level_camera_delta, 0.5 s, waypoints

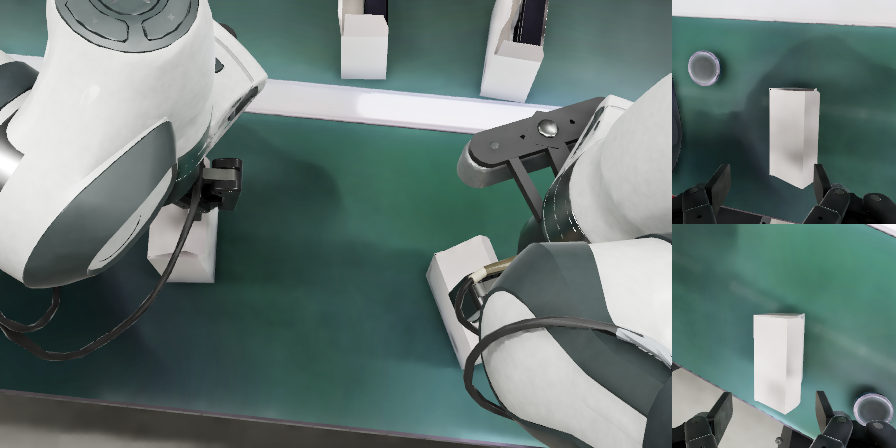R 149 702 142, -15 99 -6, 93 16 34, 72. L -159 700 222, -17 99 1, 99 17 0, 72. Camera 852, 0 96 28, 100 0 0

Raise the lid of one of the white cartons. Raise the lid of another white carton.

R495502506500499501499 L507503506500499500501
